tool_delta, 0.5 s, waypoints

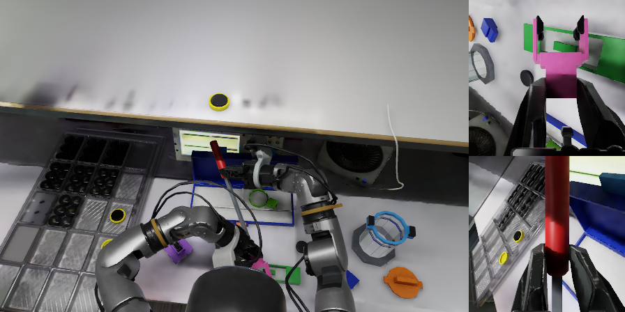R -14 660 421, -83 42 37, 55 63 54, 18. L 55 744 245, 65 74 -16, -75 66 0, 22. Camera 820, 1 82 58, 100 -1 0

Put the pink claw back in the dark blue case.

R500500500500500500482 L497501498500498500478
